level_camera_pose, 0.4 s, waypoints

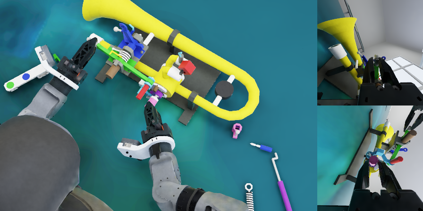R -17 875 330, -19 24 95, -32 -93 18, 18. L -147 795 458, 58 -20 79, 5 -96 -28, 10. Camera 949, 0 93 36, 100 0 0
R496719332481524595468407518018 L463699365558480579505404472010

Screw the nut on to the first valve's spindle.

R496719333477502597496400501000 L463699365558480579505404472003
